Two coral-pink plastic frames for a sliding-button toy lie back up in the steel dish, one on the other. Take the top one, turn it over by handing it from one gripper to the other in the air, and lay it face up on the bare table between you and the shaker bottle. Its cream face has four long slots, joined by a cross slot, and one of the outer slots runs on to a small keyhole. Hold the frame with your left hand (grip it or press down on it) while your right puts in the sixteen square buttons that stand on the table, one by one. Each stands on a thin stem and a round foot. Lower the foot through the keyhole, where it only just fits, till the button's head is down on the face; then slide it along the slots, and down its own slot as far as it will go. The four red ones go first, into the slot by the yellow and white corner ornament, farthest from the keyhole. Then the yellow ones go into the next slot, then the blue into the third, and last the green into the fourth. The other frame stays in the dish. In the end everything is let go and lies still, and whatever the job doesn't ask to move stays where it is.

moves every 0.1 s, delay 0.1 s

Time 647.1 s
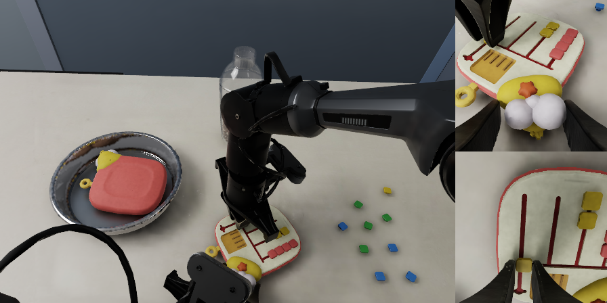C547 R512622320498600496546498411013 L512625297545553572585499448054

R499498491
R497498491
R497498492
R497498494
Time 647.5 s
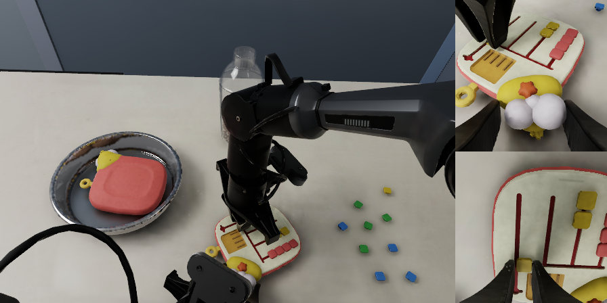C547 R512622319498600496546498411013 L512625297545553572585499448054

R497498494
R497498494
R497498495
R496498495
R497498496
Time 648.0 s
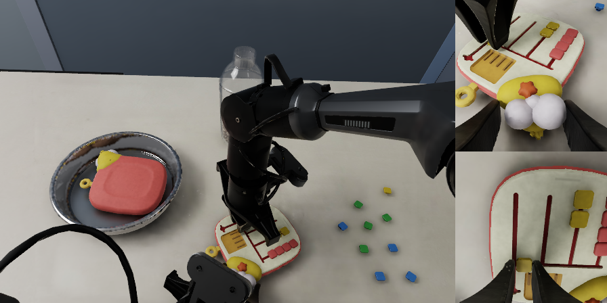C547 R513622319499600496545497411013 L512625297545553572585499448054

R497498497
R497498498
R497498498
R498498499
R498498499
R498498499
R498499499
R499499499
hold
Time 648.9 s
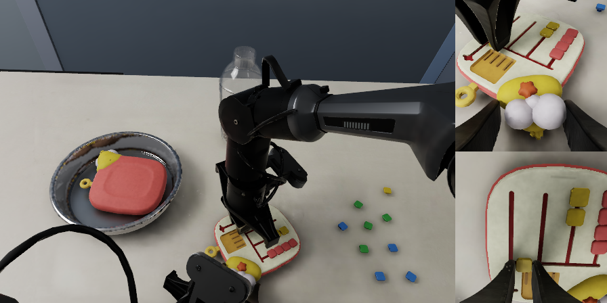C547 R512622318499600496545497411013 L512625297544553572586499448054

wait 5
R500499497
R500499494
R503499490
R504499488
R504499488
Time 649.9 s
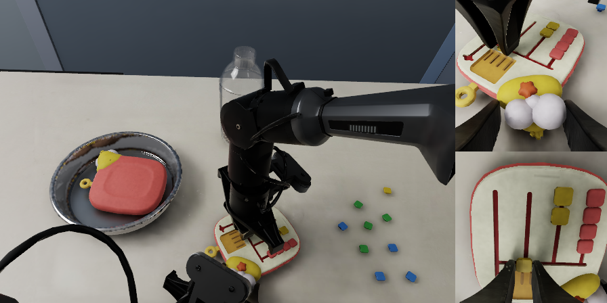C547 R514622314501600495546495411013 L512625297544553572586499448054

R503499489
R502498490502501502490
R502498491502501502490
R501497493502501502490
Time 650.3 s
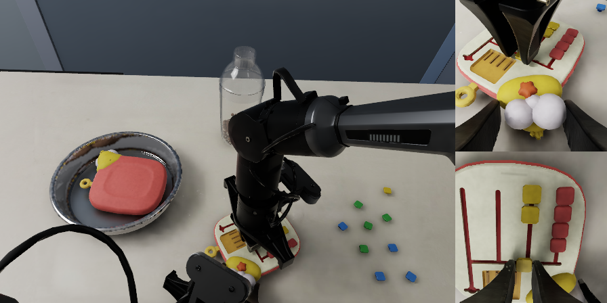C547 R517621309501600495546495411013 L512625297544553572586499448054

R500497496502501503490
R497497503502501503490
R494498510502501502490
R491498515502501502490
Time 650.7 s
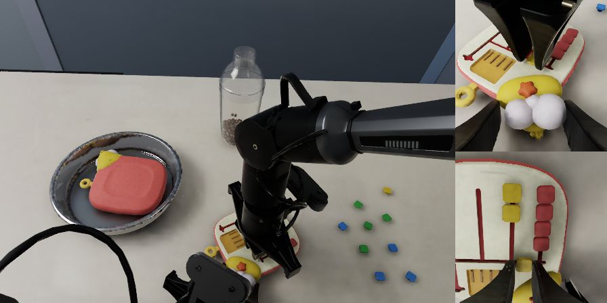C547 R518621307501600495546495411013 L512625297544553572586499448054

R490498518502501502490
R492498516502501502490 L501500498
R495498515502501503490 L502500497
R498498516503502503490 L503500497
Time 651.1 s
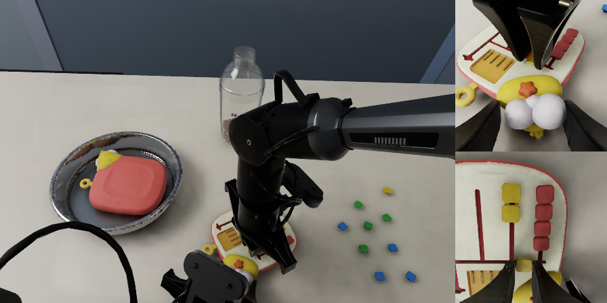C547 R517621308502600494546494412013 L511625298543553573586499450054

R501499515503502503490 L502500498
R503500513503501503490 L502500498
R506500512504501503490 L502500498
R507501512504501502490 L502500498
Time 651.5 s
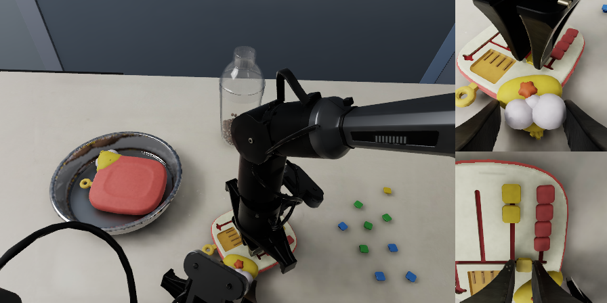C547 R517621308501600493546494411013 L511625298543553573586499450054

R506500512504501501490 L502500498
R504499513503501501490
R503499513503501501490
R503499513503501501490
R503499513503500501490
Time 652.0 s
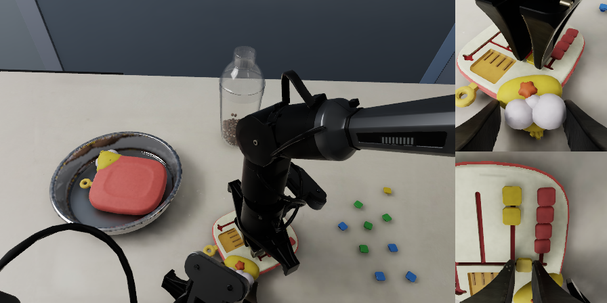C547 R518621308500600493545494411013 L511625297544553572586499449054

R503499512503500501490
R502499511503500501490
R502499509
R502499508 L498501501
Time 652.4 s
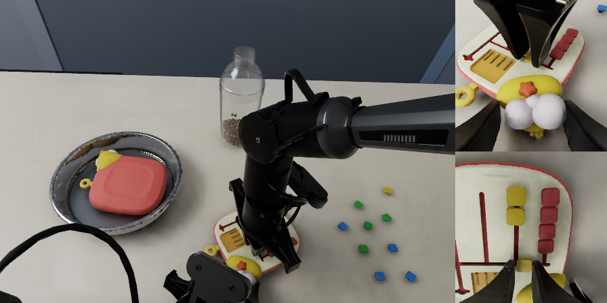C547 R518621308499600493545495411013 L512624297544553572586499449054

R502500507 L497501501
R502500505 L497501501
R502500504 L497501500
R501500504 L497501500
R501500504 L497501500
R501500504
R501500503
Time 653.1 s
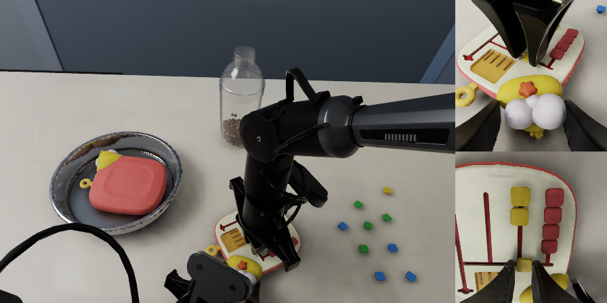C547 R518621309498600495545496411013 L512624297544553572586498449054

hold
R495500492
R493500490 L502500500
R493500491 L502500500
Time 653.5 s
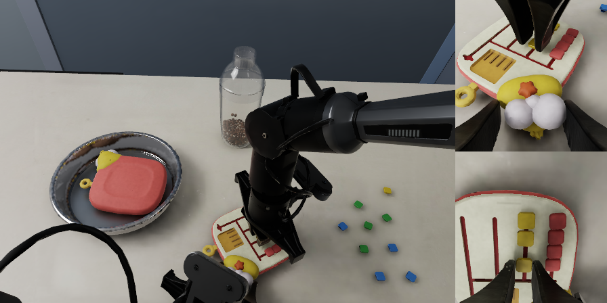C547 R520621312500600497545498411013 L511625297544553573586499449054

R494500492 L502500500
R496500493
R498500495
R499500497
hold
